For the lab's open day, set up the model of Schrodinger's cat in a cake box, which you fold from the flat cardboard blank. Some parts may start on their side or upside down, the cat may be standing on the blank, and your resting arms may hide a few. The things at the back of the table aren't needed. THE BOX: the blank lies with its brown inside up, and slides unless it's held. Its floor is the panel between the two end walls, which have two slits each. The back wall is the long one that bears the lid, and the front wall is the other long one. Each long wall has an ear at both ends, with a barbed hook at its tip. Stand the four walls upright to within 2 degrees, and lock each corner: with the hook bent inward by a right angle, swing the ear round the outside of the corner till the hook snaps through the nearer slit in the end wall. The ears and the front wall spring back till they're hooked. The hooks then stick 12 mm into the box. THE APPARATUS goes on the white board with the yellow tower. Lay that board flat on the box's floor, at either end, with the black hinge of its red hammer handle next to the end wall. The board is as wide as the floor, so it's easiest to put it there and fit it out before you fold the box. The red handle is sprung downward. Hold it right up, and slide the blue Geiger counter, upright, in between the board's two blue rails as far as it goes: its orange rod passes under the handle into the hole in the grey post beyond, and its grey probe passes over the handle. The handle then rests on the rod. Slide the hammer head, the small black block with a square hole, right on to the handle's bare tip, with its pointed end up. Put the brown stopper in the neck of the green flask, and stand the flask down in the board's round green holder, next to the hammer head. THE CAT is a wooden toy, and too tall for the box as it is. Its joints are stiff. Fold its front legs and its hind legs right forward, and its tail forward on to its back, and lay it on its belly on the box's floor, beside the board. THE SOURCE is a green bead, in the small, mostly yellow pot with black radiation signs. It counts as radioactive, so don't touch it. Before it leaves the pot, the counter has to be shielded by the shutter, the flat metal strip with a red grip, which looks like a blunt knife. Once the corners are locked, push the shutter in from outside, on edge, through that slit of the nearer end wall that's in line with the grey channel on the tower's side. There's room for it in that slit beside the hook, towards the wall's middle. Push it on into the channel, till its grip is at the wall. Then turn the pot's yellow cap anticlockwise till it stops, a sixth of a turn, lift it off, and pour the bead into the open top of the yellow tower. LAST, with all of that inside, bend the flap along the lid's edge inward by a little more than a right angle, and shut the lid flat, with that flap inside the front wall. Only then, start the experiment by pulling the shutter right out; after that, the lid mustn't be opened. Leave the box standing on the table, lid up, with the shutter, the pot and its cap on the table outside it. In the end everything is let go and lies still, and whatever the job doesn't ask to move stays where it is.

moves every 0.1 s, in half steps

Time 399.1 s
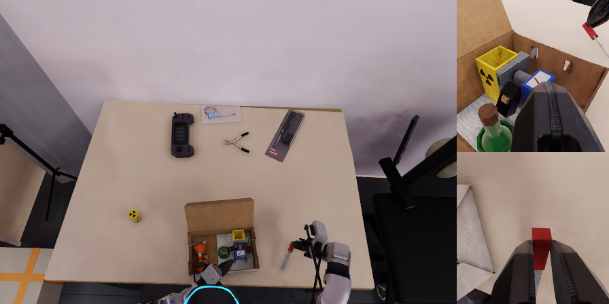C561 R561758296448579533580558486013e570706248 L508746281574520564565499424000e434747236

R493474523526526531490 L504494502
R495474522527528532490 L504494502
R494474525527528532490 L503494501
R495472526527528532490
R497468530529528531490 Le492494510
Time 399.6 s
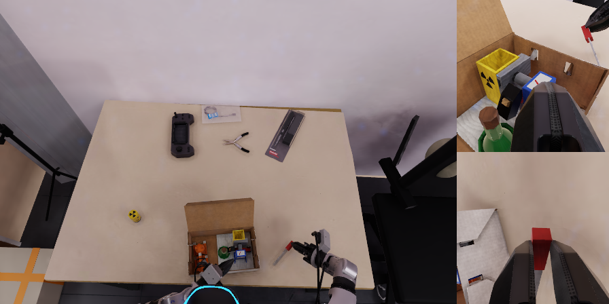C561 R560759297442562553561576478013e572712240 L508746282574519564565501424000e434747237

R498458534532528532490 Le490492511
R500456533533528531490
R502460529532528529490
R506466525530528529490
R507470522529528527490
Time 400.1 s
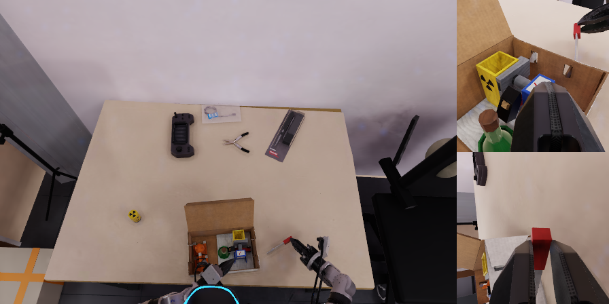C561 R559758300443540572539590481013e571724232 L508745282575518564565501424000e433747238

R508478516526528526490
R508484514526528526490
R510488513524528527490
R509492511524528527490e461556482
R507494507523526526490e457554487 Le490492511
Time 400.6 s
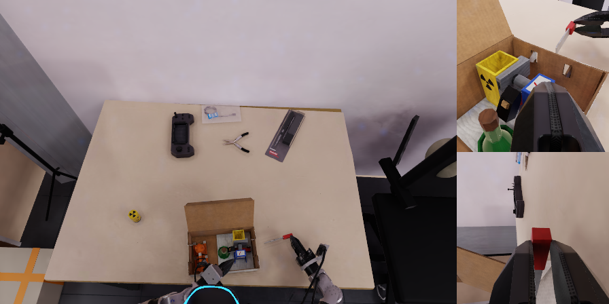C561 R559758303456512589510599491013e564738227 L508745282575518564565501424000e433747238

R508500505518526522490 Le490492511
R508498502513518513490
R506496501509510506490
R504492500506502499490
R502494499
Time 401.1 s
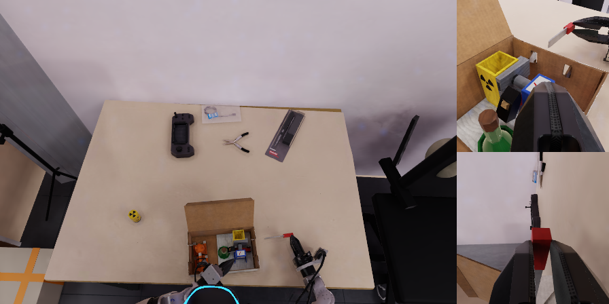C561 R560759304465503594501600497013e558743226 L508745282575518564565501424000e432746240

R502494499
R502494499
R502494499
R500494500
R500496500
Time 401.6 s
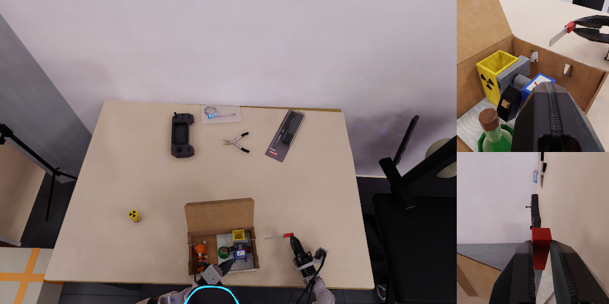C561 R560758304464502593502600498013e559743226 L508745282575519564565500424000e432746240

hold
hold
hold
R491488496501502487490 L493506516494508509500
R482478494504504472490 L490514532487514520500
R476466496506506464490 L484518546480516529500
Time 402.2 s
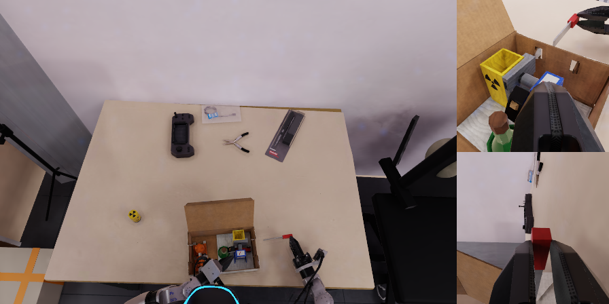C561 R559757303466506594512599498013e557744223 L508746285576526559561502421000e431743245

R476458499509506461490e467524481 L482522547477514531500
R476460499508506460490e464524487 L479524546475514532500
R476466496505506459490 L478524547475514532500
R478466495504504457490 L478522547477514531500
R478472495504504462490 L478520544478512528500
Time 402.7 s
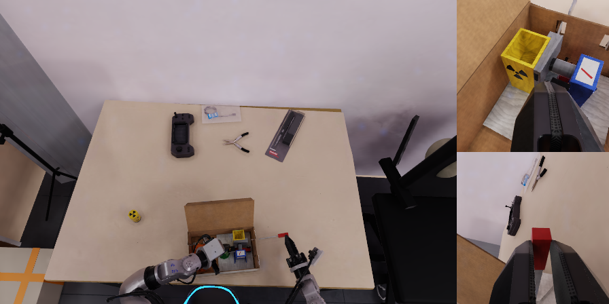C561 R553749302472511595540591502013e552747219 L505750294574552543549503413000e432735259

R483480496502504473490 L481514533484506519500
R492490498500502486490 L489514528487502513500
Re486510508 L498514523492502510500
Re485510510 L503512524495502508500
R498504501 L504510521
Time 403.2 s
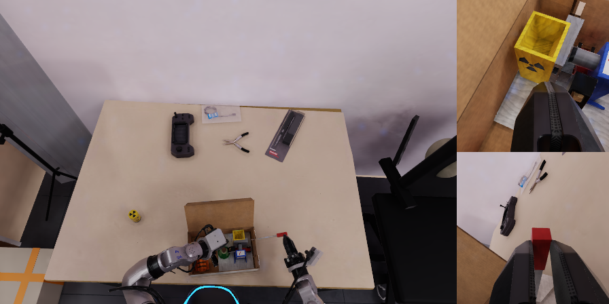C561 R552746302474512596549587503013e550749219 L504754298570562535545499411000e435731265

R497506499 L506506520
R496504500 L511502517
R496502500 L511500517
L508500516
L505496516
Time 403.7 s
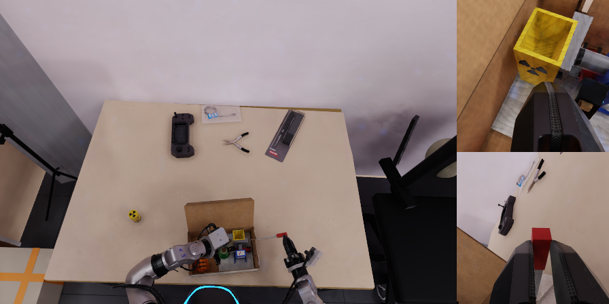C561 R552747301474513596549587502013e549749219 L506757300569563535545499411000e437732266

L501492513
L500490512
L500490512
L499490513
L499490513
L499490510
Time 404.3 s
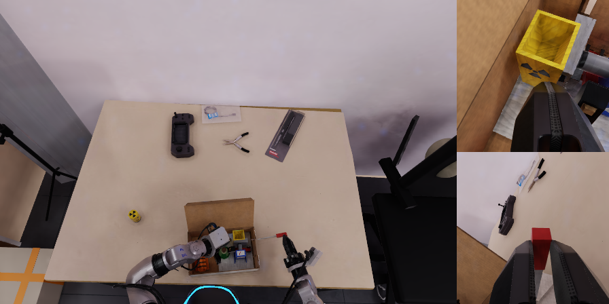C561 R552747301474513596549587502013e549749219 L506757300569563535545500411000e437732266

L500492507
L500494504
hold
hold
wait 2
R503506501500500507490
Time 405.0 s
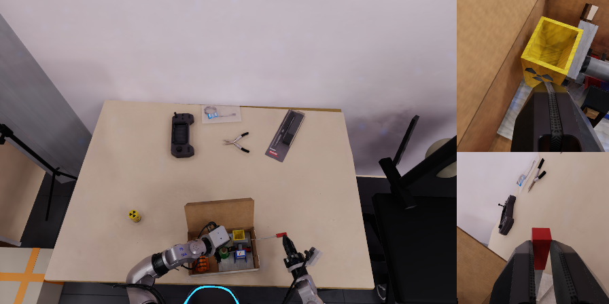C561 R552747301474513596549587502013e549749219 L506756301570562536546500411000e437732266

R503512501499500513490
R503514501500500514490
R502514499499500517490
R502514499500500519490
R500512500500500519490
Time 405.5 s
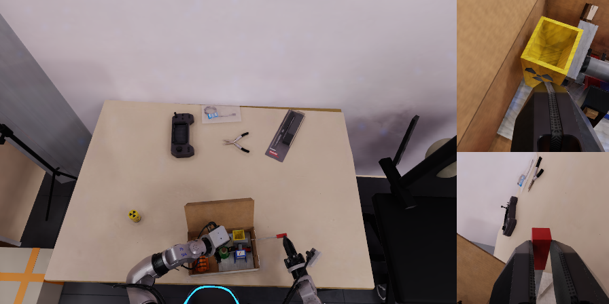C561 R553750301473512596540592500013e548749219 L506756301570562536546500411000e437732266

R500510500500500519490e487508510
R500510500500500519490e487508513
R503510498501500516490
R506514499498500515490
R504514500499500517490
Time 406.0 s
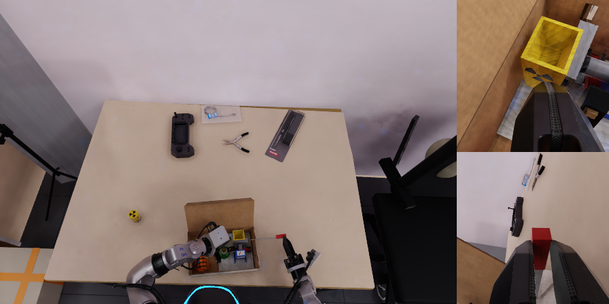C561 R553753302472509596529596499013e546751221 L506756301570562536546500411000e437732266

R503512501499500517490
R502510499502500518490
R502510499501500521490e490506514
R500510500502498518490e489506516
R499508498501500513490
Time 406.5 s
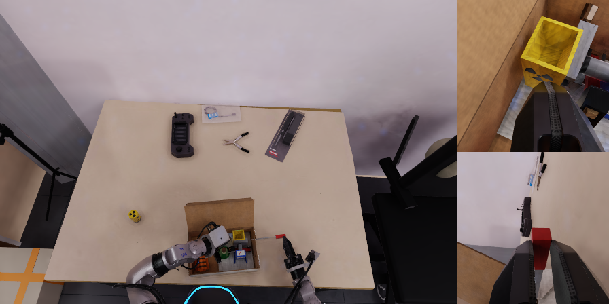C561 R553755302471506596517599499013e545751223 L506756301570562536546500411000e437732266

R500510496498500508490
R494508499498500508490
R494506499498500508490
R493504500501500509490
R491502501502498511490
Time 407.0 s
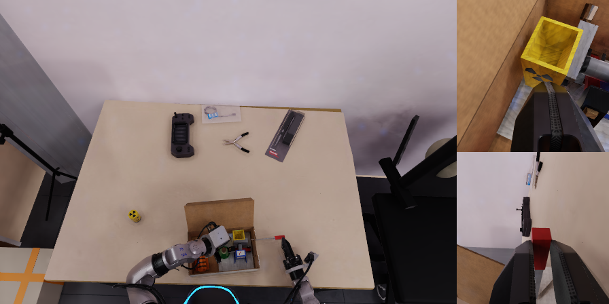C561 R552758301471506596512599497013e543752223 L506756301570562536546500411000e437732266

R490504499502498511490e483506511
R486504500500498512490e480508510
R483506496499500510490
R486508497498500508490
R483504496499500506490
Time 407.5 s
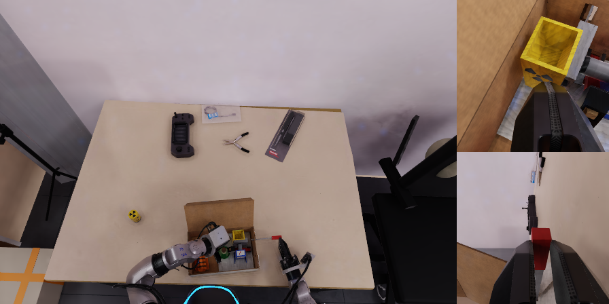C561 R549758302471504596506600498013e540753225 L506756301570562536546500411000e437732266

R483502496
R483500496
R482500497
R480500498e480504506
R482500497e481504507
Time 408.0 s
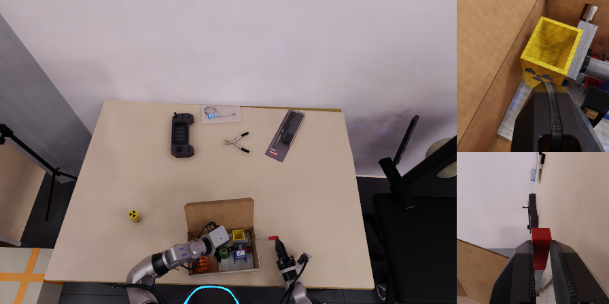C561 R546759301471504596504600497013e537754224 L506756301570562536546500411000e437732266

R483500499
R485498498
R483498499
R481498500
R478500499 L503500501
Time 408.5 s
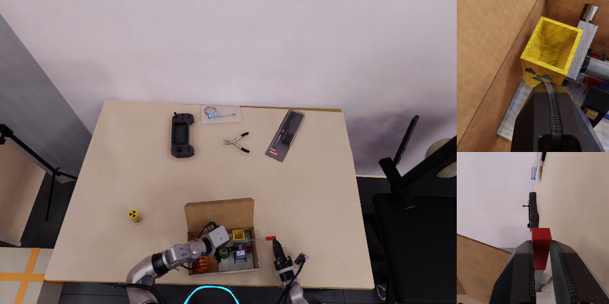C561 R544758301472504596504600497013e533754225 L506756301570562536546500411000e437732266

R480502498
R480500498 L506500501
R477502498 L503502501
R477502498 L504502500
R477502498 L503502501
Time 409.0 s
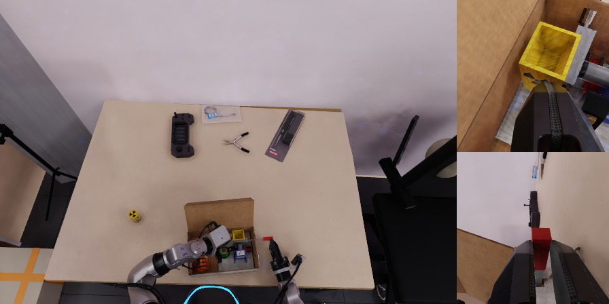C561 R541758300472503596504600498013e531755224 L507755301570562536546500411000e438732266

R477502498 L504502500
R483502499e491500496 L504502500e504500502
R486502500499496498490 L503504498
R488502500e501500494 L502504499e503500501
R490502499e505498490 Le503500501
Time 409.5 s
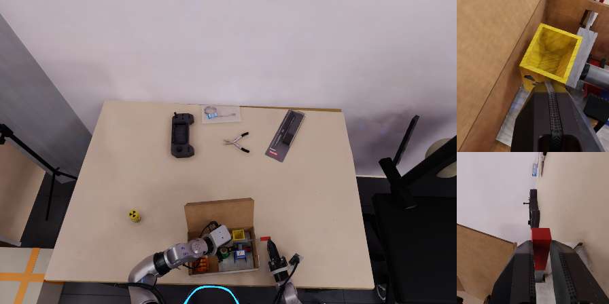C561 R539758300472503596505600498013e529755223 L507756302570562536546500411000e438732267

R485504498 L503502498
R485504498e500498488 L503502498e504500502
R487504499e503498486 L503502498e503500501
R485502498 L506500499
R485504498e500498488 L504498500e504500502
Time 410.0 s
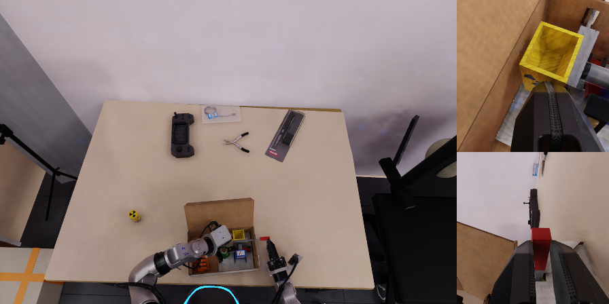C561 R539758300472503596506600498013e530754221 L507756302569562537546501411000e439732267

R483504496
R486504497e503498489 L503498498e503500501
R489504497e507498489 Le503500501
R485504498 L504498500
R485504498e501498490 L504498500e504500502
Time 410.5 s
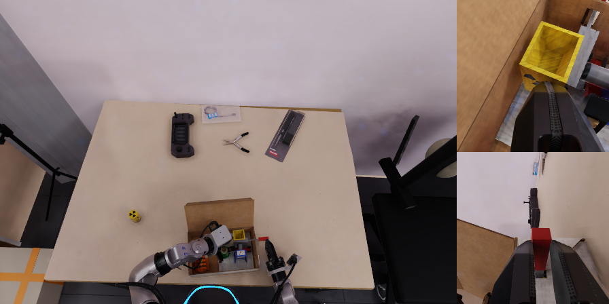C561 R537758300472503596506600498013e531754220 L508756302569563537546501411000e439732267

R480504498 L504498500
R485504498e501498490 L504500500e504500502
R485504498 L504500500
R489502497
R489504497
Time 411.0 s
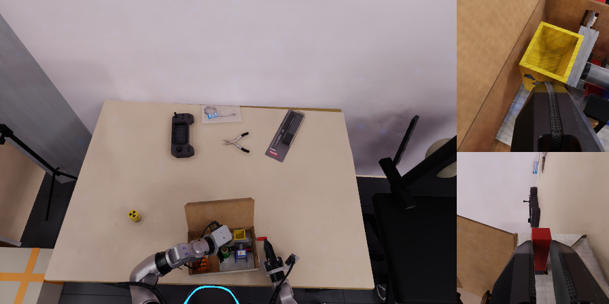C561 R536757300472503596506600498013e531754219 L508756302569562537546501411000e439732267

R489504497
R491504496
R492504498
R492504498
R493504497
R494502499
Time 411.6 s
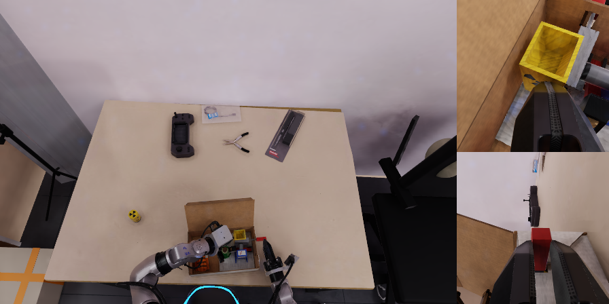C561 R535758300472503596505600498013e530754218 L508756302569562537546501411000e439732267

R494502499
R496502500
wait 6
R499500498 L503500501
R497500499
Re501500494 Le504500502
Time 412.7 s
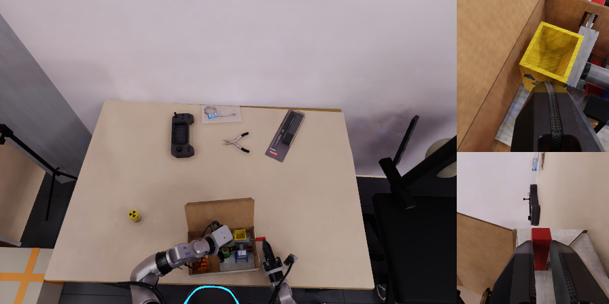C561 R535758300471503596505600498013e530754218 L509756302569562537546501411000e440732267

L503500501
R497500499 L506500501
L506500501
hold
hold
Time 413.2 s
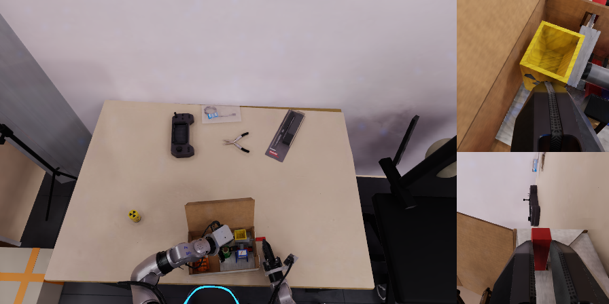C561 R535758300472503596505600498013e530754218 L509756302569563537546501411000e440732268

hold
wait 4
R497500499502500499527 L502498499
R497500499502500499527 L502496499
R506498501502502499520 L487484491
R517494504503506498500 L472472485
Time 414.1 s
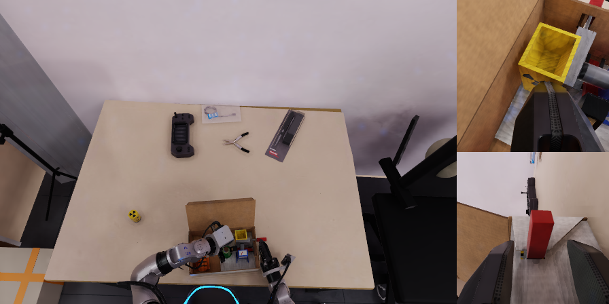C561 R532759299469505595506600497038e530754217 L509754301570562536545501411000e439732267

R514494503 L454466479498496501500
R508494502 L445472480497492502500
R509496487504502491500 L432480479495482503500
R512494474507500481500 L421484479495472503500
R517496475507500474500 L412490484495468503540
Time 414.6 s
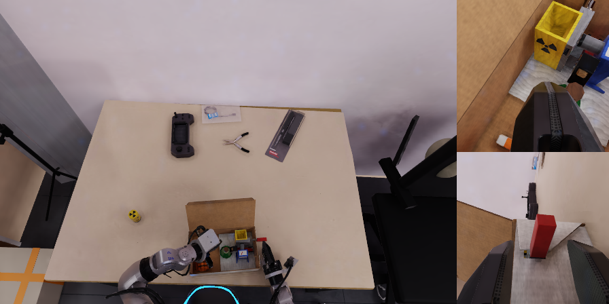C561 R535758297471503596512599500038e531753216 L496749297565563543556499417005e431730262

R522492486508498471500 L412490491497470502540
R522492493507498474500 L418492497498472504540
R525494494506500475500 L419492503497474502528
R526496496506502475500 L416496505497474502515
R528494496506502475500 L412498510498472504506
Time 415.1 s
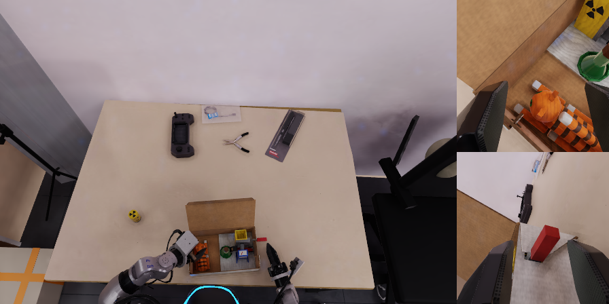C561 R539755296470503595530595507038e535752214 L478748296554566553571498430056e421727251

R528494496506502475500 L412496515499472503500
R528494496506502475500 L412496517499472503500
R528494496506502472500 L409498521499472503500
R521498496503502482500 L404498527500472504500
R515500498501502490500 L404498527501472506500
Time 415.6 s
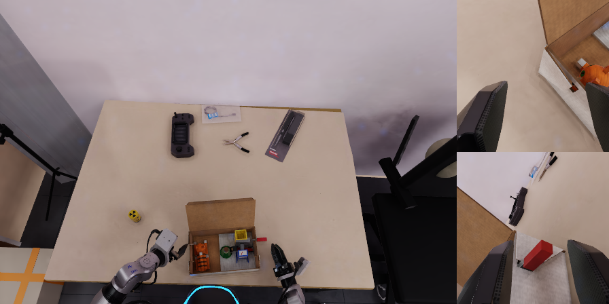C561 R544754296470503595544589511038e539752213 L461748299544567560583496444057e415723240

R508502497 L401500526500472507500
R506502499 L402502528500472507500
R506504499 L400504529497470507500
R506504499 L401506526497470507500
R506502499 L402508528495470508500
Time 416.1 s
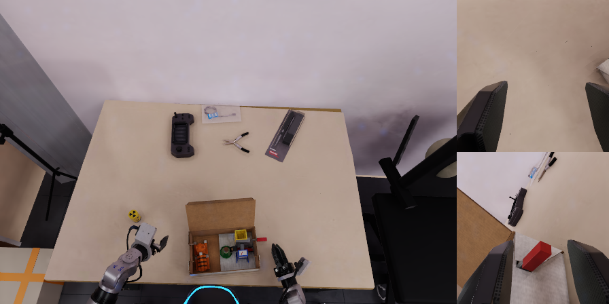C561 R544754296471503596545588511038e539751213 L443749305531568567592496461057e414722236

R503502498 L402510528495470508500
L403512530495470508500
L410516530495472508500
L419516529495474508500
L430516525493476507500
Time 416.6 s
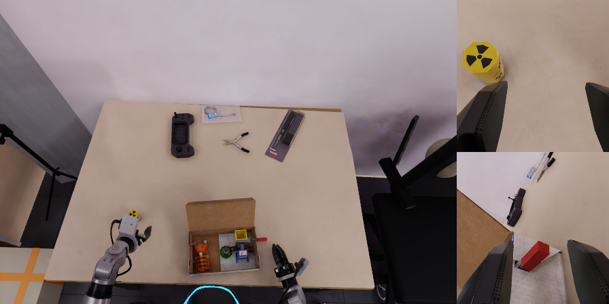C561 R544754295471503596546588511038e539751213 L427751312517569571598497479057e414721238

L442514517493480507500
L451514512493484507500
L456514509493486507500
L460510508495488508500
L465508505497488507500
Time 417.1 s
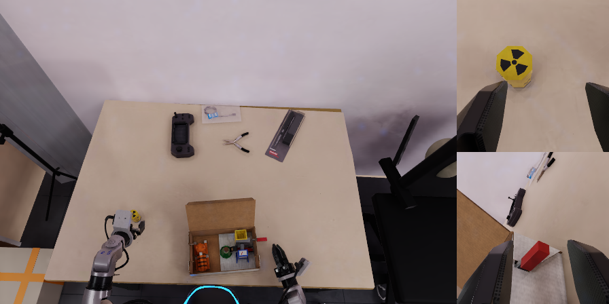C561 R544754295471504596546588510038e539751213 L421752316510570570599498488057e415720242

L469508503496490505500
L470506505496490505500
L470506505496490505500
L471506502496492505500
L476506499496494505500
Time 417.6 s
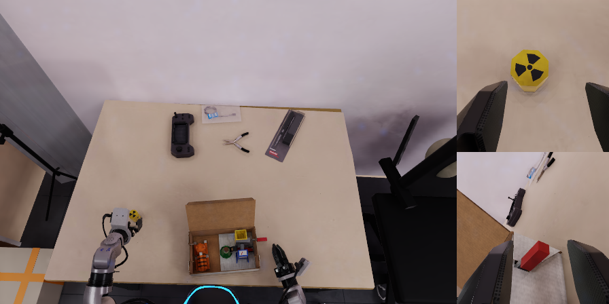C561 R544754295471504596546588510038e539751213 L418753318507571570600498492057e415721244

L481502496497496507500
L483500496499496506500
L485498495499496506500
L485500495498496504500
L485500495498496504500
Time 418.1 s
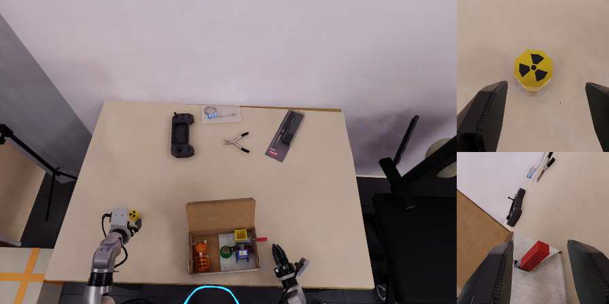C561 R544754295471504596546588510038e539751213 L417754318506571570600499493057e416721244

L487500494
L491500496
L493500497
L497498499
hold
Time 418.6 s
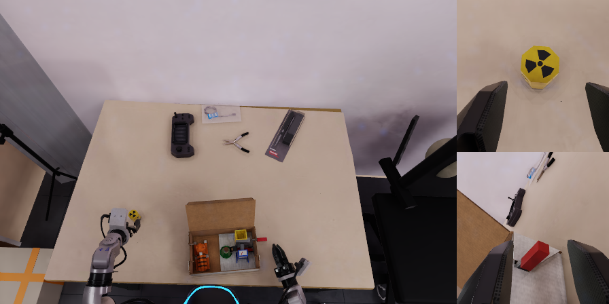C561 R544754295471504596546588510038e539751213 L416754317505572570600500494057e415720244

hold
hold
hold
L499512513500504500500
L497524521500508500500
L494532525499508503500
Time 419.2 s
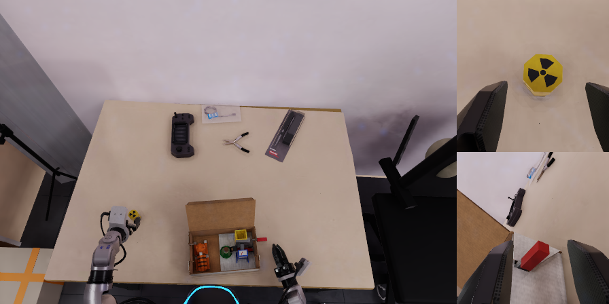C561 R544754295471504596546588510038e539751213 L415755320506571570600500492057e416720246

L496534517497506502500
L500528514
L502522511
L504520510
L505516511
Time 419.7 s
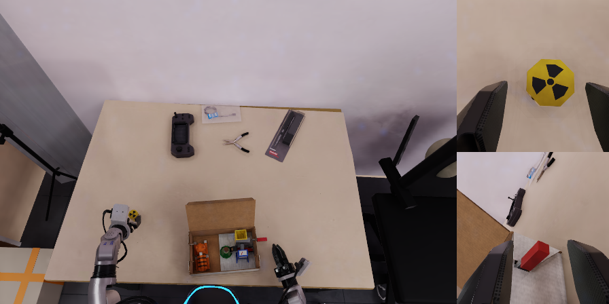C561 R544754295471504596546588510038e539751213 L415759323506572569600500491057e418722249

L504516514500504500500
L503516512
L503514508
L505508504
L506504501500502500464
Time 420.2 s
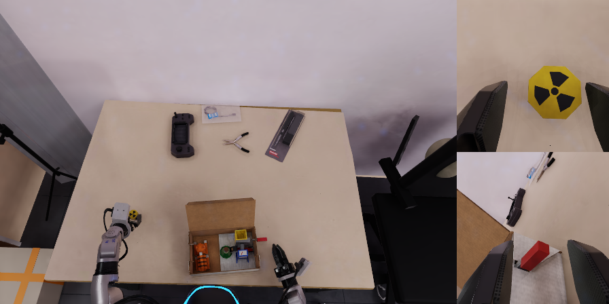C561 R544754295471504596546588510038e539751213 L414761325507572569599500490051e419723251

L506502501500502500464
L506502501500502500477
L506504501500502500489
L506504501500502500489
L506502501500502500489
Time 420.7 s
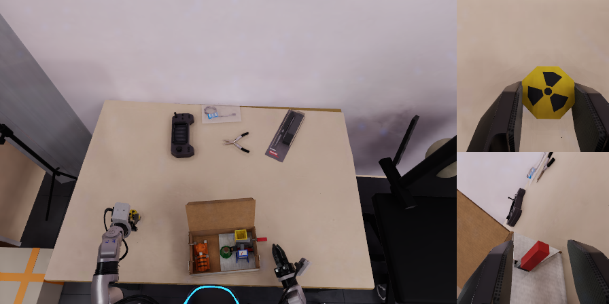C561 R544754295471504596546588510038e539751213 L415761325507571570599500489033e419723251

L504502500
L503502501
hold
hold
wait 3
R489488497509490492500 L501482494500502500490
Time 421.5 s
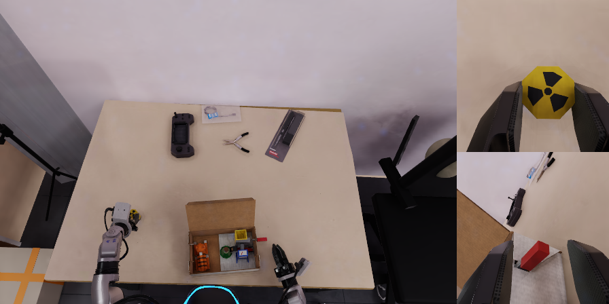C561 R544754295471503596546588511038e539751213 L415761325508571570599500489033e418722251

R479476492520480483500 L503460493501506497490
R469468489526472477514 L510450486506520491490
R467468488527472476514 L515446486512532485490
R464470487529472475508 L527448483518540484490
R461472487529472475500 L534448483518542484490
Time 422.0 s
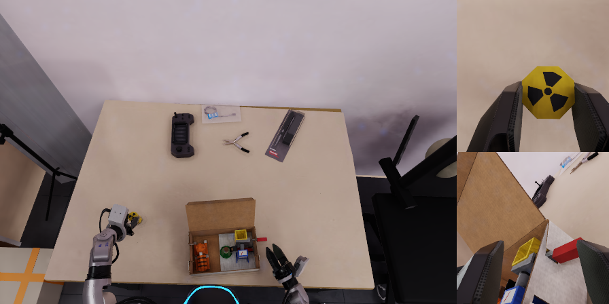C561 R538747293452491587554576537051e543750213 L418755320527569567595493470033e416718247

R460472485529472475500 L541448479518542484490
R460474485529472475500 L551444480520542483490
R459474483529472475500 L558446476519542481490
R457476484528472473500 L567446475519542481490
R457476484530474472500 L571446474519542481490
